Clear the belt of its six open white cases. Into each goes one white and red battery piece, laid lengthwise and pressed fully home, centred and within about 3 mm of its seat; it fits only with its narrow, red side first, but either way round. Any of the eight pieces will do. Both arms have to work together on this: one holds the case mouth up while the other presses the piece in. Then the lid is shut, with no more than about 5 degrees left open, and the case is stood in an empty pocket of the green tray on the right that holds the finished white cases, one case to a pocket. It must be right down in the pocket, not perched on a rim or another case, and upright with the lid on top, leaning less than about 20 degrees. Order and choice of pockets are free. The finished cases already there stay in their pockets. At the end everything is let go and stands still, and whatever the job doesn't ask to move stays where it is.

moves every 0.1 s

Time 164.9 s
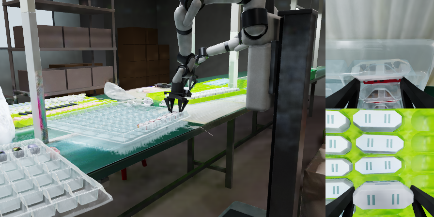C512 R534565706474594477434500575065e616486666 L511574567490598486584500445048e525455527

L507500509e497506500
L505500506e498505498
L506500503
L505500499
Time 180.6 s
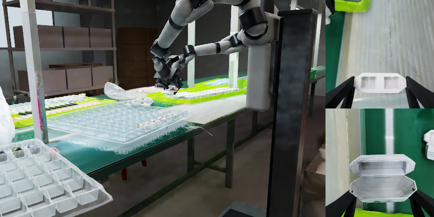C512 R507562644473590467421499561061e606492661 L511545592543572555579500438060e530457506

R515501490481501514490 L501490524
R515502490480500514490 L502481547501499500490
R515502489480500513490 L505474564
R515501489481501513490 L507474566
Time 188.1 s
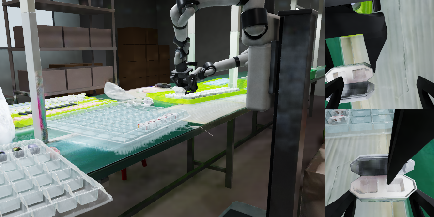C512 R520559631446548430421500561061e632506663 L528551624524594523571500429089e522457539

L506511500496504504500
L502513500
L499513500
L499509500
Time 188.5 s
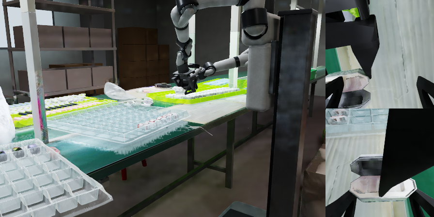C512 R520559631446548431421500561061e632506663 L530554624522596519568499427089e522457542

L500506500
L499494500
L498484499
L493482493
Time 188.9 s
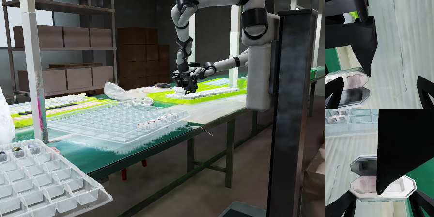C512 R520560631446548431421500561061e632506663 L530551623522596518568499426089e522456541

L488484487
L482492481
L481498478
L486508481
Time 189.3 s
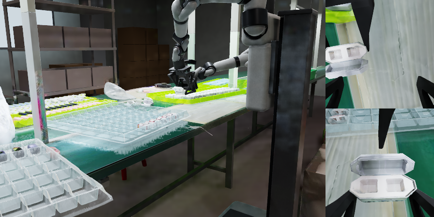C512 R520560631446548431421500561061e632506663 L524548617521596519568499427089e524452535

L492513489
L499513500
L503515504
L506507507
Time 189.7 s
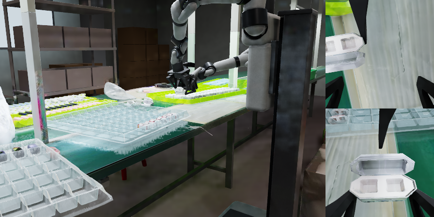C512 R520560631446548431421500561061e632506663 L523552615521596519568499427089e523453534

L507499509
L506495510
L508495512
L509494516
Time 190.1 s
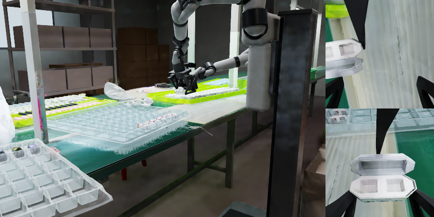C512 R520560631446548431421500561061e632506663 L525552617521596517569498428089e523454536

L512495519503501501500
L512498519
L512501516
L508504513
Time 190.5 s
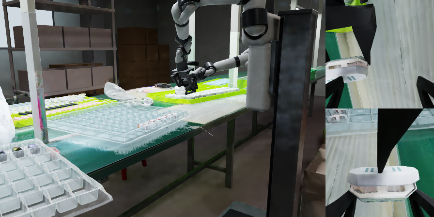C512 R521560632446548431421500561061e632506663 L528550622520596519568500427089e523454539

L506507510
L504509506
L501509505
L500507503
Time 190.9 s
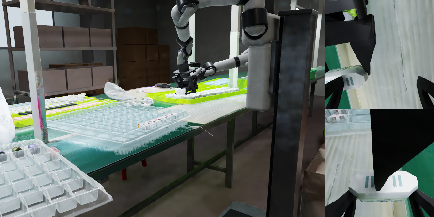C512 R521560632446548431421500561061e632506663 L530552624521596519568500427089e522456541

L499506502
L496491498
L493478494
R513504486500502501490 L485472484
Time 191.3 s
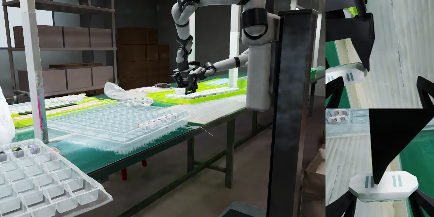C512 R520560631446548430421500561061e632507663 L530550622521596518568499427089e523454540

R527512475500505500490 L477472478
R539520468500505498490 L473482466499499502500
R541524472500506497490 L472492458497498504500
R536521477501506498490 L478507449494496505460
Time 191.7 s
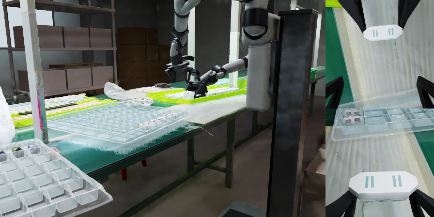C512 R532563617441546434425500566061e642505662 L520543607518597516570499429083e527447527

R532521477501505498490 L481515447492494507460
R522526487502503498490 L483520445491494509466
R513528495 L480521446491493510486
R505524503 L480521446491493510500
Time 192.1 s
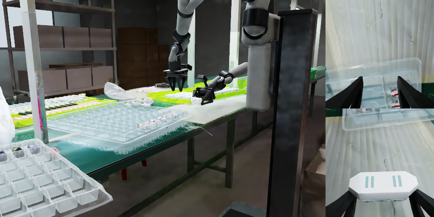C512 R540571611440547436427500568061e646507661 L513551585507600503576497435041e531445519

R503520503 L480521446491493510500
R501511501 L482521447491494510500
R501506502 L482521449491494510500
R501504503501501500522 L486520460493495507500e498510491
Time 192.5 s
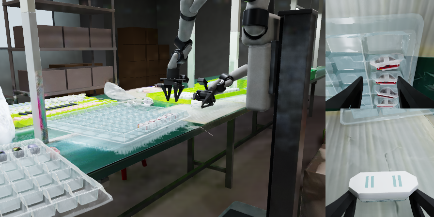C512 R540574611439547436427500569061e646509660 L507559564494599490582499443041e533446515

R501505503501501499522 L489521469495496505500e496513493
R501505503501501499520 L495522481497498503500
R502505503 L497520493
R502504503 L497512498
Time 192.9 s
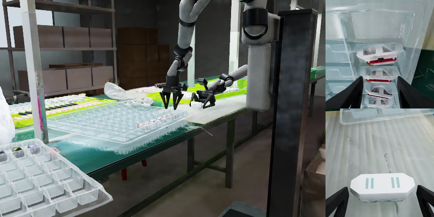C512 R540574611439547436428500569081e646509660 L505566557492599486584499446041e531450513

R501503503 L499506500
R501502502 L499502502
R501502502 L499502502
L498502502
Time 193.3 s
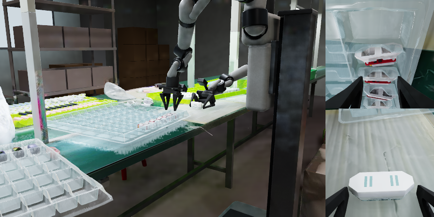C512 R540574611439547436428500569081e646509660 L505567557492599486584499446041e531450514

L498502502
L499501501
hold
hold
R500499499507499493500 L499503501500499500507
